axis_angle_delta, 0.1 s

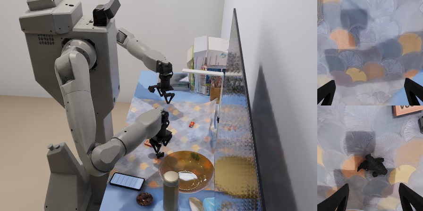R 381 -134 68, 0 0 -100, 58 81 0, 66. L 370 285 102, -1 -1 -100, -48 88 -1, 89. Camera 497 -1544 1304, -7 82 -56, 100 9 0

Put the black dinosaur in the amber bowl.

right position: -0.1 0.1 0.1; rotation: 0.88 -0.32 0.36 0.4; gripper: 6.7
left position: 0.3 0.4 0.3; rotation: 0.40 -0.39 0.83 0.6
